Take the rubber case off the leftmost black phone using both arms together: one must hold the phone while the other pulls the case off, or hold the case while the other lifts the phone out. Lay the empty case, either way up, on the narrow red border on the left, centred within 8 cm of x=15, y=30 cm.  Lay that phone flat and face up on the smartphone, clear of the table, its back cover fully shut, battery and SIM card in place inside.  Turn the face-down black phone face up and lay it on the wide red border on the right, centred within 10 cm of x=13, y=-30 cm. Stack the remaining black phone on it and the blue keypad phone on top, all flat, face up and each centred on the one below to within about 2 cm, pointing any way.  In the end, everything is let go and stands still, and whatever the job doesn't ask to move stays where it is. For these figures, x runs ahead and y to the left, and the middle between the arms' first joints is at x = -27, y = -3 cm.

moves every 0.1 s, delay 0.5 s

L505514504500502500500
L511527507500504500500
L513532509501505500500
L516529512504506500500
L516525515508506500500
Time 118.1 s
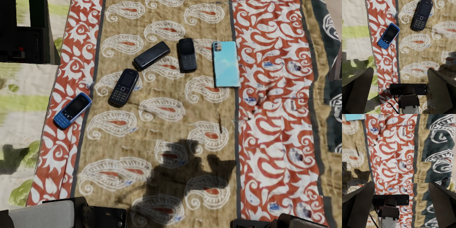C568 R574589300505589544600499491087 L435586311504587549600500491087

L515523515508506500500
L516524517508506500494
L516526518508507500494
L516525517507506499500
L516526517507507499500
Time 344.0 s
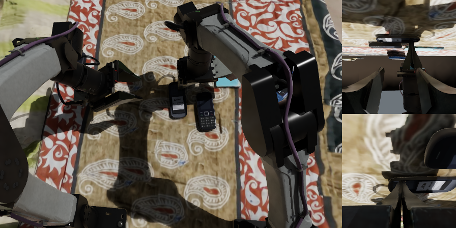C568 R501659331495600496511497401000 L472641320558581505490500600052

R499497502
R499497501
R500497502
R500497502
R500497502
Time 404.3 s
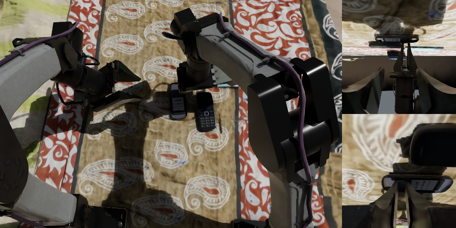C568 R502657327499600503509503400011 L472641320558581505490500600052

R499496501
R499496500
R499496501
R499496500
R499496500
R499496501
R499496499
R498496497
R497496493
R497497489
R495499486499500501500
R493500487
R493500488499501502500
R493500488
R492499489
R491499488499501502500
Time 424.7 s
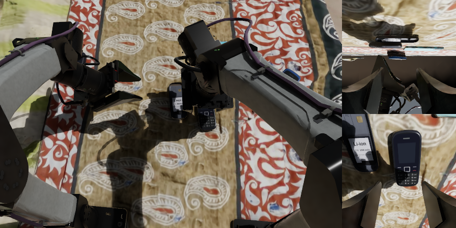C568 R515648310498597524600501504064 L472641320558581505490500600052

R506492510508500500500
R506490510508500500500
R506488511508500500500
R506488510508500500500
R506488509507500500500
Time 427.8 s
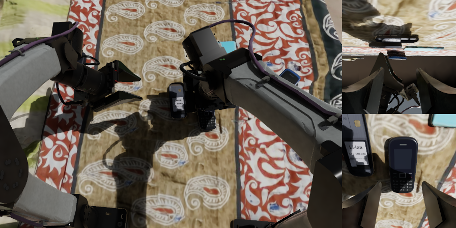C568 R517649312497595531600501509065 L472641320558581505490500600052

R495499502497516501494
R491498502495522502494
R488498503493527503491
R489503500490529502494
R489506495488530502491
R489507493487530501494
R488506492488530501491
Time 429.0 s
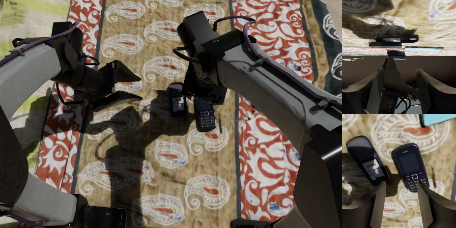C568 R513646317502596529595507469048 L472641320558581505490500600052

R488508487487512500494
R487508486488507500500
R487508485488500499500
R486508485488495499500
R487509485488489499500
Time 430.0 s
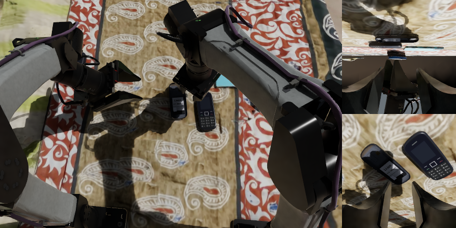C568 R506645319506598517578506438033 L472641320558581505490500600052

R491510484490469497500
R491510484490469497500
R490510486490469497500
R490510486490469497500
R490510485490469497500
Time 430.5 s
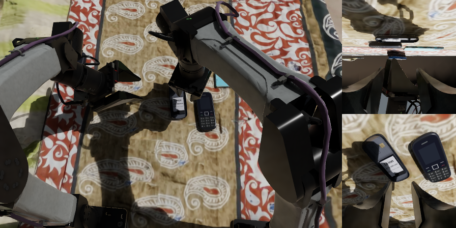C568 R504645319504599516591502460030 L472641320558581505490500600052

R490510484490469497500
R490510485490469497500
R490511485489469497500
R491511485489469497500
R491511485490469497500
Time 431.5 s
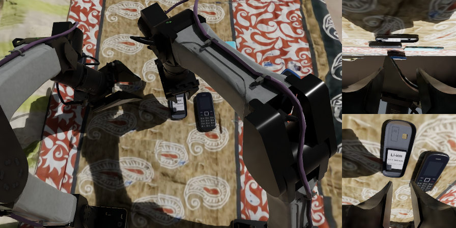C568 R500646317500599515596495529028 L472641320558581505490500600052

R491511485490469496500
R493511486490477497500
R495511487490485498500
R496510487491492498500
R496510486491495498500
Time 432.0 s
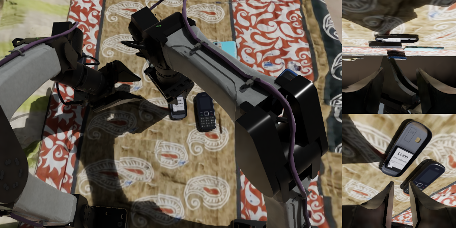C568 R498646316499599513580493560024 L472641320558581505490500600052

R496510486491497498500
R495510486491498498500
R495510486491498498500
R495510486491498498500
R495510486491498499500
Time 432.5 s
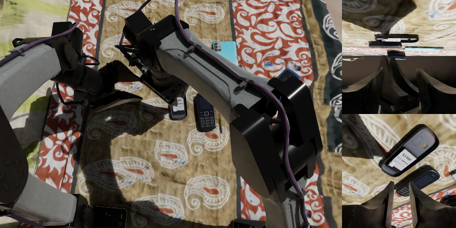C568 R497647316499599512565492576024 L472641320558581505490500600052

R495510486491498498500
R495510486491498498500
R495510487491498498500
R495510487491498498500
R497508490494498499500
R499503496498499500500
R501501499500500500500
hold
R499500497
R498499496
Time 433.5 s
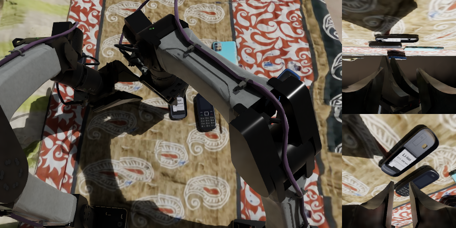C568 R497647316499599511564492576024 L472641320558581505490500600052

R498499496
R499499496
R499499496
R499499496
R499499495
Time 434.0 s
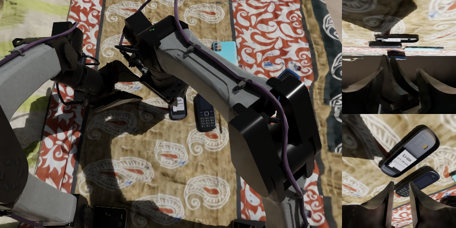C568 R497647316499599511564492576024 L472641320558581505490500600052

R499499495
R499499496
R499499496
R499499496
R499499495
R499499495
R499499496
R499499497498504500493
R499499497498508501493
R499499497498516502500
R499499497498522502500
R499499498497527502500
R500499498497530502500
R500499498497531502500
R501502496495531501500
R502502496495532501500
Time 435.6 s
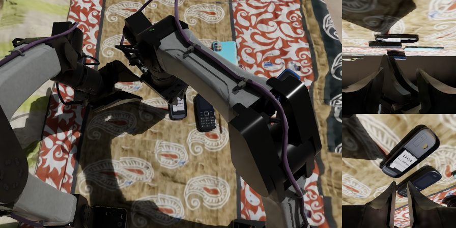C568 R496647316499599512569493572017 L472641320558581505490500600052

R502502495494532501500
R503504494493532501500
R502504494493532501500
R501504494493532501500
R501504493493532501500
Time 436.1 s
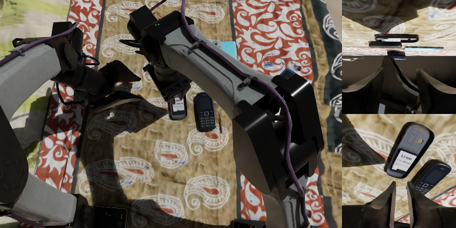C568 R496646317498599513588496547017 L472641320558581505490500600052

R501504492493532501500
R501505492493532501500
R501505491492531501500
R501505489492531501500
R501506487491532501500
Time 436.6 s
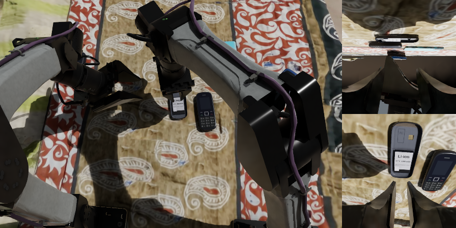C568 R497646318499599512599500513017 L472641320558581505490500600052

R501507486491532501500
R501506485491532502500
R500504486492532502500
R499502486493532502500
R497499488495532503500
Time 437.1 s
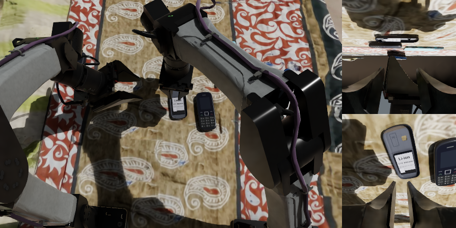C568 R496646319499599512598503478017 L472641320558581505490500600052

R496498489496532503500
R494499490496532504500
R492500492497532504500
R491501492497532504500
R490501492497532504500
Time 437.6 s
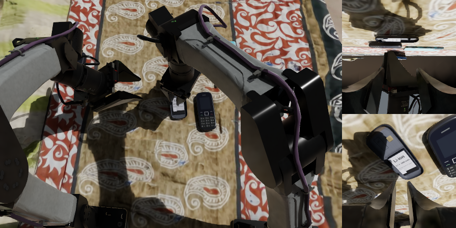C568 R497650316502600507584502446017 L472641320558581505490500600052

R490500493497533504500
R490500492497532504500
R489500491497531504500
R489501491497527504500
R490501492497524504500
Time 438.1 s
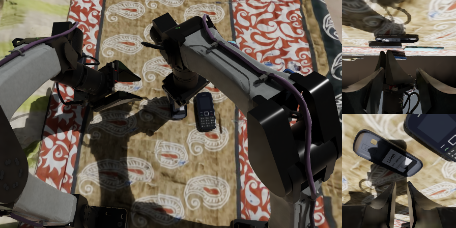C568 R497650314503600505559502420017 L472641320558581505490500600052

R492502493497518504500
R494503494497513503500
R496504495497509503500
R497504495497507503500
R498505495497506503500
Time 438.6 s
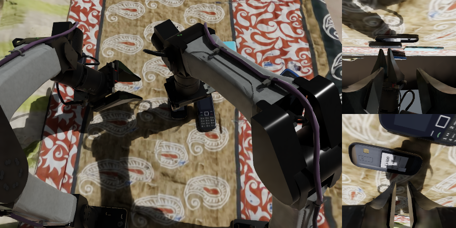C568 R496651314503600504528503404017 L472641320558581505490500600052

R499504496497505503500
R500504497497505503500
R501504497497505502500
R502504497497505502500
R501503497497505502500
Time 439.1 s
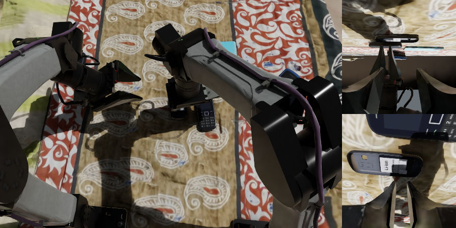C568 R496653314502600504516504401017 L472641320558581505490500600052

R500502496497504502500
R499501496497504502500
R499501495497503502500
R500501495496503502500
R500501494496503502500
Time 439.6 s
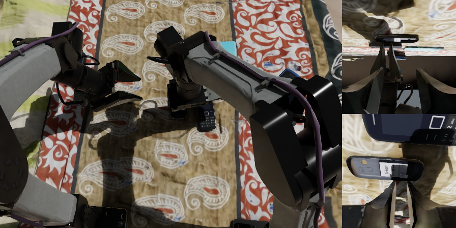C568 R497655314502600504514504401017 L472641320558581505490500600052

R499500494496503502500
R499500494496503501500
R499500494496503501500
R499500494496503502500
R499500494496503502500
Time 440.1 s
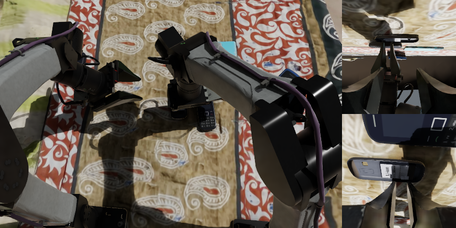C568 R497655315502600505513505401017 L472641320558581505490500600052

R499500494496503501500
R499500494496503501500
R499500494496503502500
R499500494496503502500
R499500494496503501500
R499500494496503501500
R499500494496503501500
R499500494496503501500
R499500494496502502500
R499500494496502501500
R500500494497501501500
R501501494497501500500
R501501495497501500500
R501502496498501500500
R502503498499501499500
R502504497
R503506495498501499500
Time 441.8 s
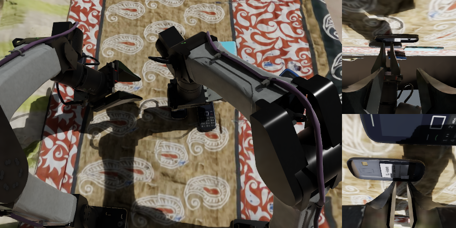C568 R496655315500600504511504401017 L472641320558581505490500600052

R503507494
R502507495
R501505497
R500503498
R500502499
R500502498
R500502498
R500502498
R500502498
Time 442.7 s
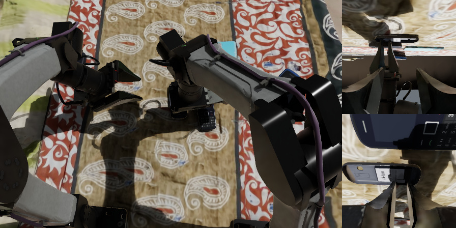C568 R497657313501600503511503401017 L472641320558581505490500600052

R500502498
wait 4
R500501500499500499500
R500502500
R500502500
R500502500
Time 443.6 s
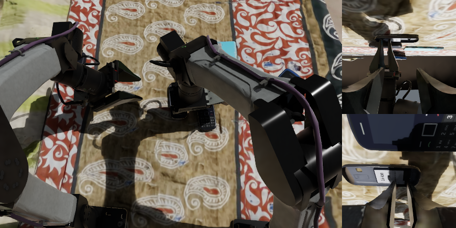C568 R497657313501600503510502401017 L472641320558581505490500600052

R500502500
hold
R500502500
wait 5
R500503499
R501503498
R501503497
R501502497
R501502497
R501502497
R501502497
R501502497
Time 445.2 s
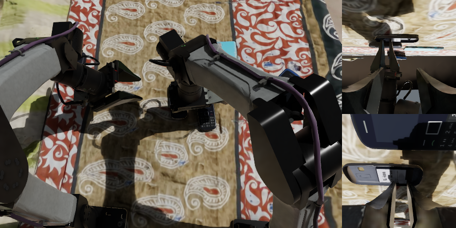C568 R497657314501600503510503401017 L472641320558581505490500600052

R501502498
R502501498
R501501498
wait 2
R501500499499500500495
R501500499500500500495
R500500499500500500495
R500500500500500500495
R500500500500500500495
R500500500500500500495
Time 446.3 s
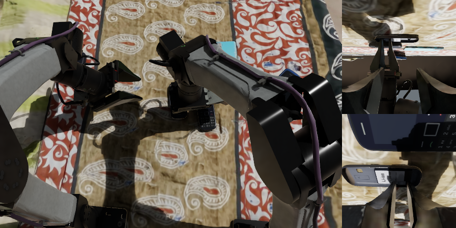C568 R497658313502600502510502401017 L472641320558581505490500600052

R500500500500500500495
R500500500500500500495
R500500500500500500508
hold
hold
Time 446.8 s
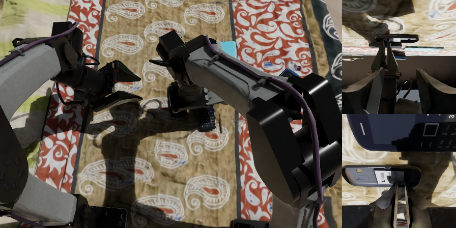C568 R497658313502600502510502401011 L472641320558581505490500600052

hold
R500499501
R499497501
R499497502
R499498501
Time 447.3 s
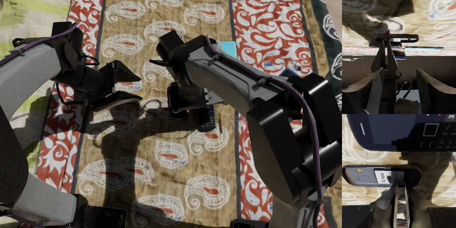C568 R497658313502600502510502401011 L472641320558581505490500600052

hold
hold
hold
hold
hold
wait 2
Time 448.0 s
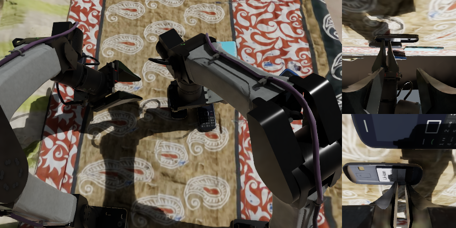C568 R497657314502600502510502401011 L472641320558581505490500600052

hold
hold
hold
R500500500
R501500501
R501500500
R502501500
R502501500
R502501500
R502501500
R502501500
R502501500
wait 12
R500500501
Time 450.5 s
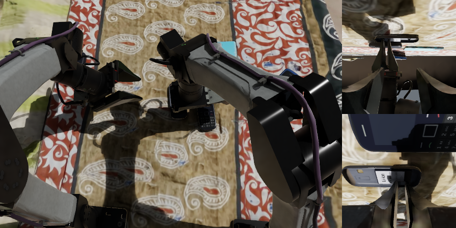C568 R498658313502600501510501400011 L472641320558581505490500600052

hold
hold
R500499502
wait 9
R499499500501500501500
hold
hold
hold
hold
hold
hold
hold
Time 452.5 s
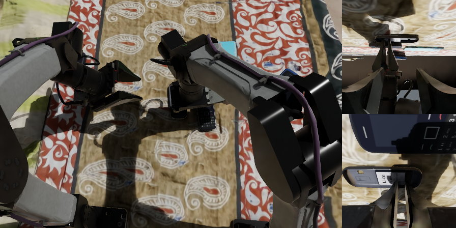C568 R498658314502600502510502401011 L472641320558581505490500600052

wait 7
R500499499
hold
hold
hold
hold
hold
hold
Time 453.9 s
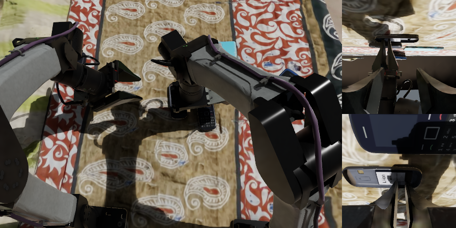C568 R498658314501600502510502401011 L472641320558581505490500600052

hold
hold
hold
hold
hold
hold
R500499499
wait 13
R499500499
R498500498499500501500
R499500499
R499500499
hold
hold
hold
hold
hold
hold
hold
hold
hold
hold
R501500501
R502500502
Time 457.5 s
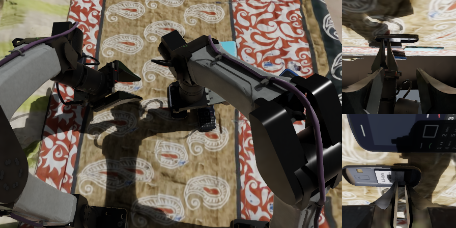C568 R498658313500600502510502401011 L472641320558581505490500600052

R502500502
hold
hold
hold
hold
hold
hold
hold
hold
hold
hold
hold
hold
hold
hold
R500500502
R500500502
R499500501
R499500501
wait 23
R500501500
R499501500
R499501500
hold
hold
R501502499
R501502499
R501502499
R500502499
R500502499
hold
R501502499
R501502499
R501502499
R501502499
R501502499
hold
R500502499
hold
hold
R501502499
hold
hold
hold
R500502499
R500502499
R500502498
R501502498
R501502499
R501502499
R501502498
R500502499
R501502498
R501502499
R501502499
R501502498
R500502498
R500502498
R501502499
R501502499
R501502499
R500502498
R500502498
R501502499
R501502499
R501502499
R500502498
R500502498
hold
hold
hold
hold
hold
hold
hold
R499499501
